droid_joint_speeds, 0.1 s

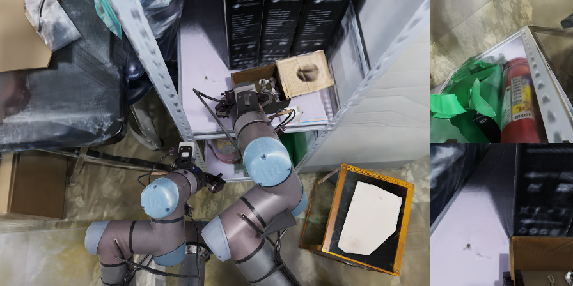R joints -21 -96 -65 -61 71 -162, 444 236 811, 55 53 -64, 69 -73 0, 4. L joints -59 -36 -114 -95 75 29, 271 239 610, 48 -1 -88, 0 100 -1, 87. Camera 138 59 1555, 22 20 -96, 52 -85 -6

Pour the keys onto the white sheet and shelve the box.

[0.02, -0.04, 0.14, -0.11, -0.01, 0.01, 1.00, 0.00, 0.00, 0.00, 0.00, 0.00, 0.00, 0.00]
